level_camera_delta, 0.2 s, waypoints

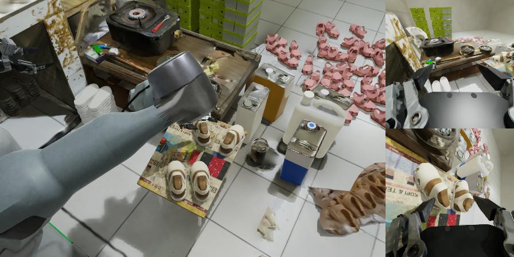R 50 828 681, 65 71 27, 76 -63 -15, 91. L -516 651 852, 72 28 63, 65 2 -76, 101. Camera 927, 0 78 63, 100 0 0

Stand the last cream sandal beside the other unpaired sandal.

R519494494505510516499
